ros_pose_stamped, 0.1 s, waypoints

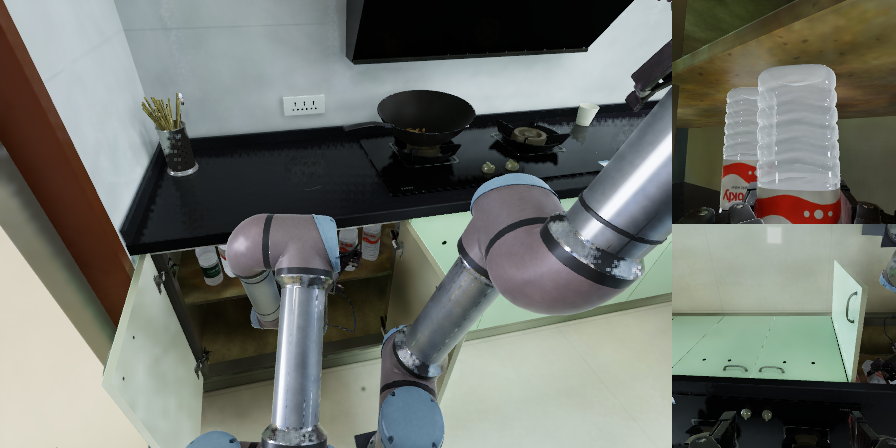R 151 -542 414, 49 -12 -86, 6 99 -11, 88. L 633 -215 -211, 81 -57 -14, 58 82 0, 61. Camera -252 13 583, 77 -16 -61, -20 -98 0
right_pose: {position: {x: 0.1506, y: -0.5423, z: 0.4139}, orientation: {x: 0.014, y: 0.965, z: -0.059, w: 0.254}}
right_gripper: {position: 0.0876}
left_pose: {position: {x: 0.6330, y: -0.2147, z: -0.2113}, orientation: {x: 0.229, y: 0.720, z: -0.199, w: 0.624}}
left_gripper: {position: 0.0613}

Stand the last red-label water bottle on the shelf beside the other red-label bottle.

left_pose: {position: {x: 0.6780, y: -0.2195, z: -0.2135}, orientation: {x: 0.236, y: 0.718, z: -0.205, w: 0.622}}
left_gripper: {position: 0.0221}
